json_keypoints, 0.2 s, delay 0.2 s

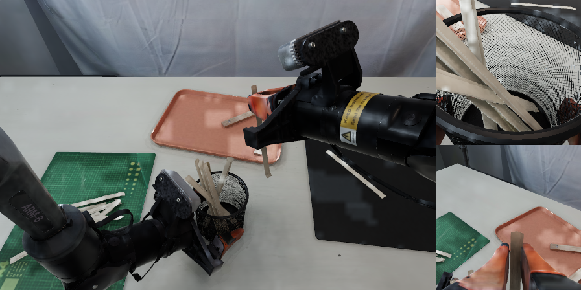R 303 -67 244, 72 59 -36, 62 -78 -5, 6. L 256 -7 36, 56 -72 -42, -79 -61 0, 86. Camera -12 -14 483, 70 1 -72, 0 -100 -1
{"right": {"points": [216.9, -138.0, 287.3, 295.0, -56.8, 244.2, 311.0, -76.8, 243.1]}, "left": {"points": [188.6, 78.9, 86.1, 213.8, -39.6, 35.8, 297.4, 25.4, 36.1]}}

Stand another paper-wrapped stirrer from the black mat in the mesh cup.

{"right": {"points": [210.3, -101.7, 222.9, 269.3, -0.8, 194.2, 284.8, -12.9, 190.6]}, "left": {"points": [188.7, 78.9, 86.1, 216.8, -37.3, 36.0, 294.6, 23.1, 36.2]}}
